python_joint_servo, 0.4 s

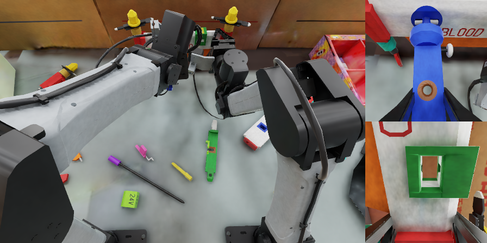R joints 10 126 60 67 7 -89, 564 -116 139, 100 7 1, -1 -1 100, 62. L joints -26 104 77 -21 -21 -22, 460 39 145, 71 5 -70, 7 -100 0, 30. Camera 80 6 553, 43 -1 -90, -3 -100 0
right.servo_j([0.180, 2.198, 1.044, 1.168, 0.115, -1.562])
right.gripper.move(0.062)
left.servo_j([-0.457, 1.823, 1.338, -0.362, -0.371, -0.391])
left.gripper.move(0.030)

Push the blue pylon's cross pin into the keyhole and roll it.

right.servo_j([0.180, 2.198, 1.043, 1.168, 0.114, -1.563])
right.gripper.move(0.022)
left.servo_j([-0.447, 1.809, 1.314, -0.340, -0.353, -0.368])
left.gripper.move(0.000)
